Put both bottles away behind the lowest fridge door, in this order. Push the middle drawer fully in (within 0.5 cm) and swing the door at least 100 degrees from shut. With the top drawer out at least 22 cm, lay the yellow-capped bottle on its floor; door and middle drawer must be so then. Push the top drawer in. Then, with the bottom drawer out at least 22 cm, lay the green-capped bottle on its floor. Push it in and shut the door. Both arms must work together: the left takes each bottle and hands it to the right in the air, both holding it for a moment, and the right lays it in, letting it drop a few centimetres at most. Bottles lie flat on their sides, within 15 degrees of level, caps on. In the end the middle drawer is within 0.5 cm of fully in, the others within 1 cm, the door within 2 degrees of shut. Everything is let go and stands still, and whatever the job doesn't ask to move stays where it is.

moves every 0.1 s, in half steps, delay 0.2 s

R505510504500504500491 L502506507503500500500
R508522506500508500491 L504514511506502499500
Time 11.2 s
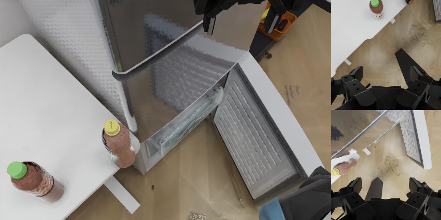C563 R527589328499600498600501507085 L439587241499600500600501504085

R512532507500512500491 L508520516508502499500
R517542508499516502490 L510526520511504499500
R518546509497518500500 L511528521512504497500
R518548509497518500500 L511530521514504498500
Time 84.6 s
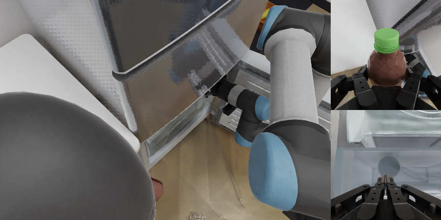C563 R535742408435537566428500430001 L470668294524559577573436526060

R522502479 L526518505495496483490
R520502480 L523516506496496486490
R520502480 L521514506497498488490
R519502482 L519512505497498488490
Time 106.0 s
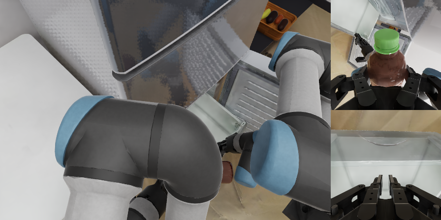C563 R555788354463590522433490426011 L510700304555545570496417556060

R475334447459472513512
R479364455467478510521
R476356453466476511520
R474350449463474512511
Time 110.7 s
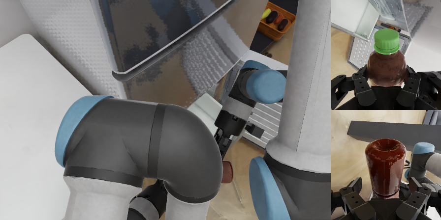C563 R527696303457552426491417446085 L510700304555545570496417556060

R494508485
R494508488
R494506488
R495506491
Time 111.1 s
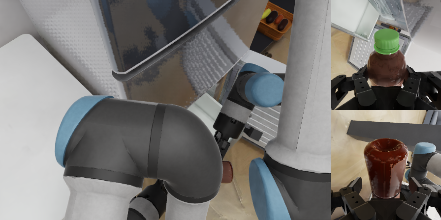C563 R526697302457552426491417446085 L510700304555545570496417556060

R496504492
R496504492
R497504490
R496506489
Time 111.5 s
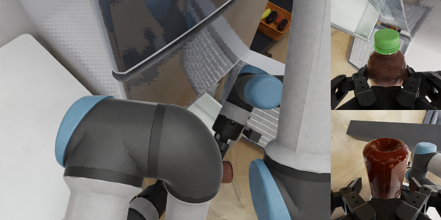C563 R525698301457552426491417446085 L510700304555545570496417556060

R496506489
R496506489
R496506489
R496504492
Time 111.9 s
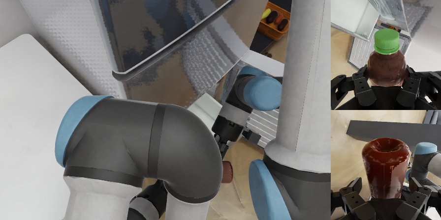C563 R525698300457552426491417446085 L510700304555545570496417556060

R496504492
R496504492
R496504492499500502460
R498504493499500502460
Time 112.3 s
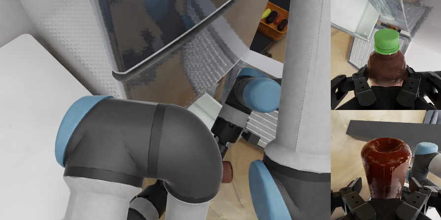C563 R525699299457552426491417446085 L510700304555545570496417556060

R498502493499500502460
R499502494
R499500494500500500460
R500500497500500500460
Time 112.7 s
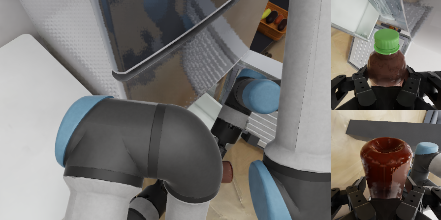C563 R524699299457552426492416446064 L510700304555545570496417556060

R500500497500500500460
R500500497498498499460
hold
hold
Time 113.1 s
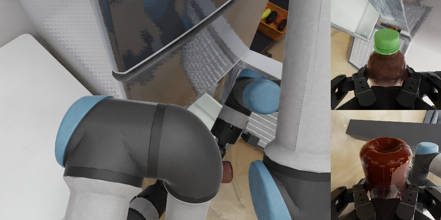C563 R524699299457552426492417445057 L510700304555545570496417556060

hold
hold
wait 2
L501500498500500500525
L501500498500500500525
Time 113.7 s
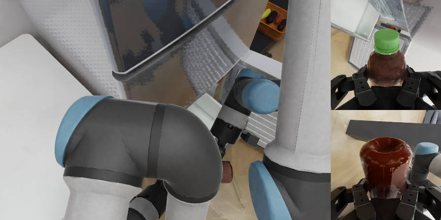C563 R524699299457552426492416446057 L510700304555545570496417556060

L501500498500500500525
L500498500500500500525
L485484480500500500519
L471470462
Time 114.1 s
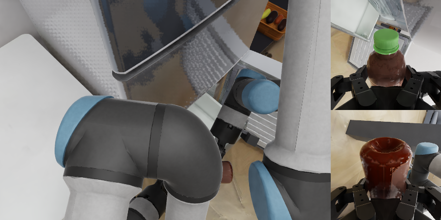C563 R524699299458552426492416446056 L510699304555545571496417556074

L449444439502504504500
L430422424505506509500
L414398425511512521500
L406384429518516532500
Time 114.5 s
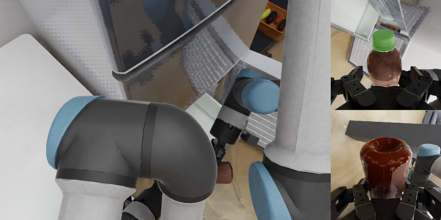C563 R524699298458552426492416446056 L507696300555545570496417556085

L401372435523520539500
L399368438527522544500
L397366439527524547500
L396364441528524548500
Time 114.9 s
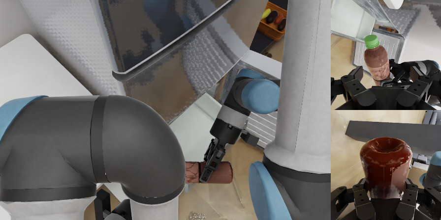C563 R524699299458552426492416446056 L494681291554547570512413549085

L396364441528524548500
L396364441528524548500
L396364441528524548500
L398364442528524548500
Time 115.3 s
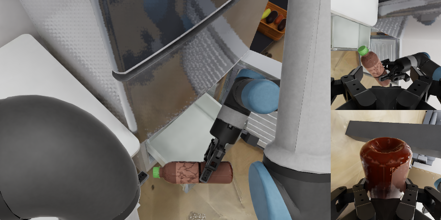C563 R524699299458552426492416446056 L482664285551549571534413535085

L398364442528524548500
L399364441528524548500
L423398452522518537500
L449430465515512527500
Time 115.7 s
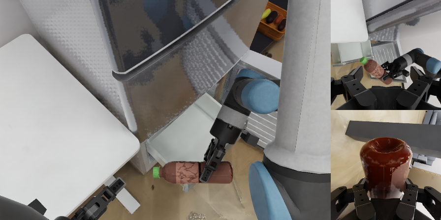C563 R524699299458552426492416446056 L471650279548550572551417523085

L472462478509508515500
L487482487502504507500
L493494492
L498498496
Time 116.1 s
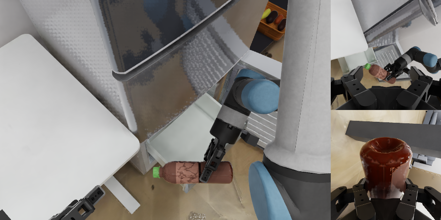C563 R524699299458552426492416446056 L463640275546550573563423513085

hold
hold
hold
hold
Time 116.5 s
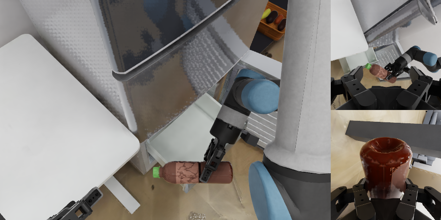C563 R524699299458552426492416446056 L463639274546551572564424512085

hold
R503510510501502498490
R506536541505508494490
R513576584510516487490
R523626638517526478490
R538676688524536470490
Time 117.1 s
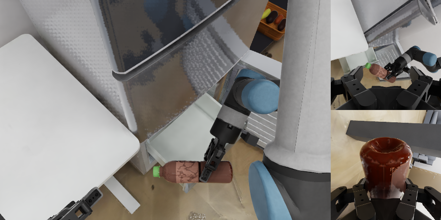C563 R524701300457553427490417446056 L463639274546551573564424513085

R535652660521532473490
R548684685525540469490
R564712700527548465490
R555676663522540472490
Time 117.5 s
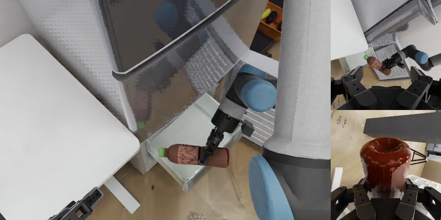C563 R528720320455564438473424441056 L463639274547551572563424513085

R571704681526548467490
R555652630520536475490
R571682645524546473490
R586704652526554470490
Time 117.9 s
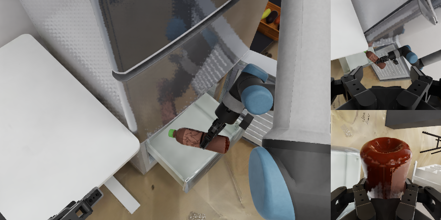C563 R535743342454575454453435441056 L463639274547551572563424513085

R571668623521546476490
R584680622525552474490
R586678611524554476490
R588674602524554476490
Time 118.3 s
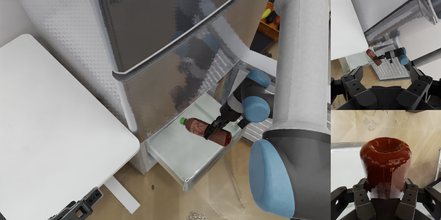C563 R543762356455583468437445445056 L463639274547551572564424513085

R581656584523550477490
R563620562518540484490
R543580539513526490490
R525546523508516493490
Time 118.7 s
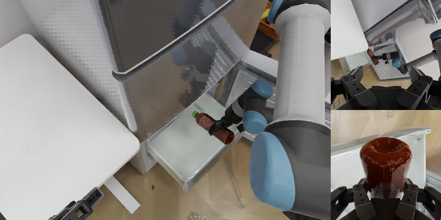C563 R552782368458590486422456455056 L463639274547551572564424513085

R514524514505508497490
R508510509
R505504507
R503502505
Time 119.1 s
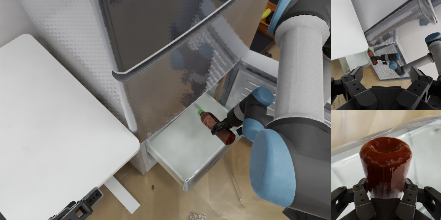C563 R556790371460591493417461461056 L463639274547551572564424513085

R502502504
hold
hold
hold
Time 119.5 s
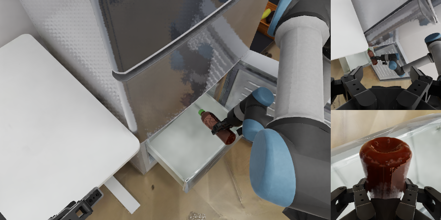C563 R557790372460592494417461461056 L463639274547551572564424513085

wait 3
R493506505
R486514512502496501490
R479522517502494501490
R472526519504492501490
R468530521504492501490
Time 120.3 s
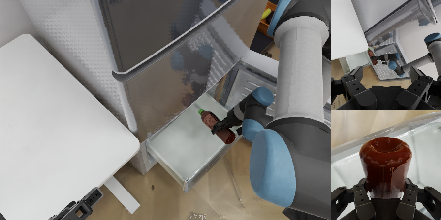C563 R556791373460592494417462460056 L463639274547551572564424513085

R467530522506492502490
R467532522506492502490
R468530521503492502490
R468530521503492502490
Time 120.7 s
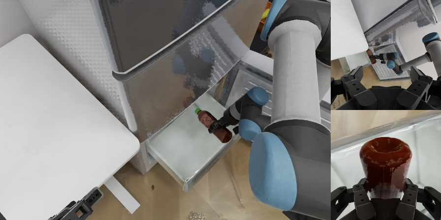C563 R553794375460592495418462457056 L463639274547551572564424513085

R468530521504492501490
R467532522506492502490
R467532522506492502490
R467532522506492502490
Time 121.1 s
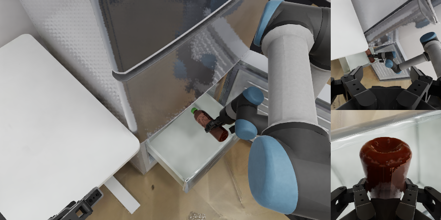C563 R550798379460592496420463454056 L463639274547551572564424513085

R467532522506492502490
R467532522506492502490
R468530521506492502490
R470532519509492502490
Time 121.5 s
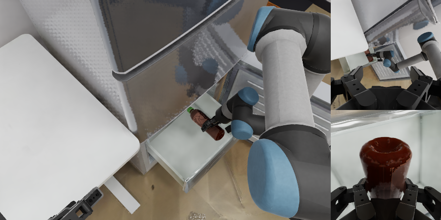C563 R546802382460591497421464450056 L463639274547551572564424513085

R470534519512490501490
R470536519513490503490
R471536521516488502490
R471536521516488502490
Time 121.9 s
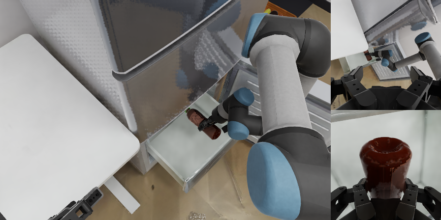C563 R543806384459591499423465446056 L463639274547551572564424513085

R471534521516488502490
R472536519517488501490
R472538519519488502490
R474538517519488502490
